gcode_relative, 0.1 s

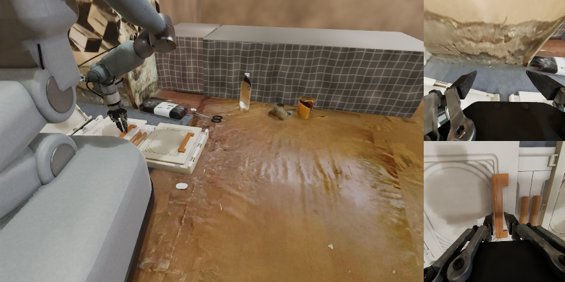R 346 -42 55, -3 -12 -99, -22 -97 12, 25. L 547 212 238, 81 -11 -57, -15 -99 -2, 101. Camera -598 -498 666, 81 1 -58, 1 -100 0

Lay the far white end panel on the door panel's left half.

T1 G91 G1 X0.4 Y0.0 Z0.1 A0.0 B0.0 C0.0 S60.0
